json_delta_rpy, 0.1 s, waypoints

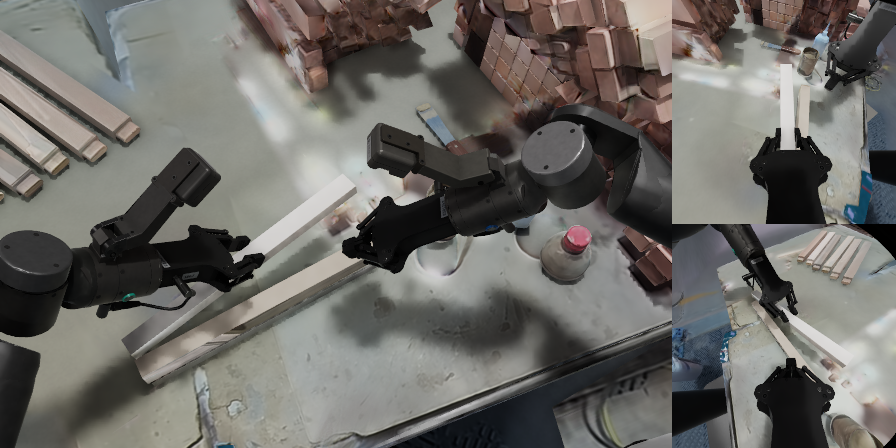R 405 -105 124, 35 72 -61, 86 -49 -9, 0. L 467 1 103, 9 -77 -63, -98 -20 10, 24. Camera 125 59 766, 43 -22 -87, -46 -89 0

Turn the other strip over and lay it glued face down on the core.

{"right": {"position": {"x": -0.4, "y": -1.6, "z": -0.4}, "rotation": {"roll": -0.1, "pitch": 0.0, "yaw": 0.0}}, "left": {"position": {"x": 1.6, "y": 1.1, "z": -1.3}, "rotation": {"roll": 0.7, "pitch": -0.5, "yaw": -0.4}, "grip": 0.00}}
